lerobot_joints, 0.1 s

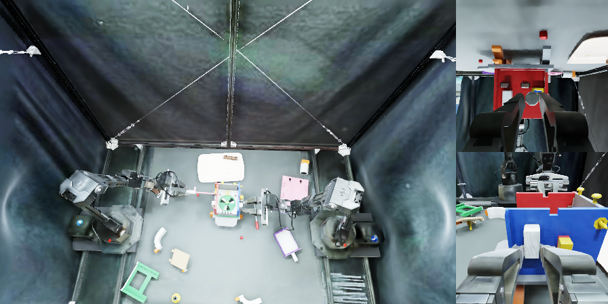R joints -25 15 61 -24 -68 6, 94 -66 104, 4 98 -18, 100 -4 0, 18. L joints 61 2 64 75 -61 -25, 157 174 98, -5 -93 -36, 100 -5 -1, 14. Camera -212 12 1254, 44 -1 -90, 2 -100 2
{"right_j1.pos": -25.4, "right_j2.pos": 15.3, "right_j3.pos": 61.3, "right_j4.pos": -24.1, "right_j5.pos": -68.4, "right_j6.pos": 5.6, "right_grip.pos": 28, "left_j1.pos": 60.8, "left_j2.pos": 2.2, "left_j3.pos": 63.5, "left_j4.pos": 74.7, "left_j5.pos": -60.8, "left_j6.pos": -25.0, "left_grip.pos": 22}

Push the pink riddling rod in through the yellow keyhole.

{"right_j1.pos": -25.4, "right_j2.pos": 15.3, "right_j3.pos": 61.3, "right_j4.pos": -24.1, "right_j5.pos": -68.4, "right_j6.pos": 5.6, "right_grip.pos": 0, "left_j1.pos": 60.0, "left_j2.pos": 2.8, "left_j3.pos": 62.1, "left_j4.pos": 73.3, "left_j5.pos": -60.3, "left_j6.pos": -24.5, "left_grip.pos": 0}
